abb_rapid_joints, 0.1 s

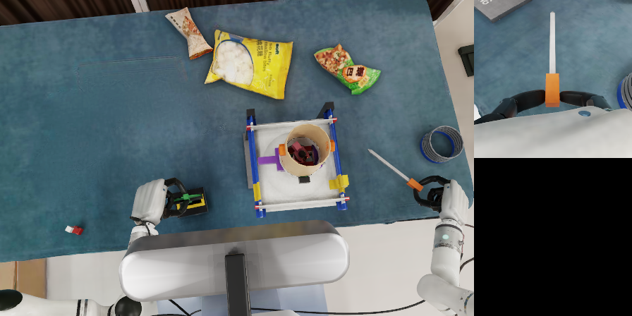R joints 5 -70 9 -93 -46 66 11, 312 -501 54, 55 50 -67, 68 -74 0, 15, tips 2 102 115, -13 118 145, -18 69 92, -34 75 80, -50 77 69. L joints -32 -93 -17 -125 37 79 42, 343 102 128, 7 -77 -63, 100 10 0, 12, tips -3 100 113, 16 115 143, 21 69 88, 37 74 78, 53 78 69. Camera 199 -6 1119, 22 -3 -97, -11 -99 0
T_ROB_R: MoveAbsJ [4.8,-69.7,9.5,-92.5,-46.3,66.5,11.4], vmax, fine, tool0;
T_ROB_R: g_MoveTo 15.5;
T_ROB_R: Set_thumb [2.1,102.2,114.6];
T_ROB_R: Set_index [-12.6,118.1,145.0];
T_ROB_R: Set_middle [-17.9,69.4,92.4];
T_ROB_R: Set_ring [-34.4,74.8,80.5];
T_ROB_R: Set_little [-50.5,76.9,68.9];
T_ROB_L: MoveAbsJ [-31.9,-93.0,-17.2,-124.9,36.6,79.1,42.1], vmax, fine, tool0;
T_ROB_L: g_MoveTo 12.2;
T_ROB_L: Set_thumb [-2.6,100.5,112.8];
T_ROB_L: Set_index [16.4,115.0,143.4];
T_ROB_L: Set_middle [20.5,68.8,87.7];
T_ROB_L: Set_ring [37.1,73.9,77.9];
T_ROB_L: Set_little [53.2,77.6,69.1];

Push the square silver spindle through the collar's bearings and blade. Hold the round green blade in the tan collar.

T_ROB_R: MoveAbsJ [4.7,-66.0,9.3,-95.1,-49.3,65.4,13.5], vmax, fine, tool0;
T_ROB_R: g_MoveTo 0.0;
T_ROB_R: Set_thumb [2.0,102.2,114.7];
T_ROB_L: MoveAbsJ [-33.9,-89.1,-19.4,-127.7,33.4,76.4,42.3], vmax, fine, tool0;
T_ROB_L: g_MoveTo 0.0;
T_ROB_L: Set_thumb [-2.6,100.4,112.9];
T_ROB_L: Set_middle [20.5,68.8,87.6];
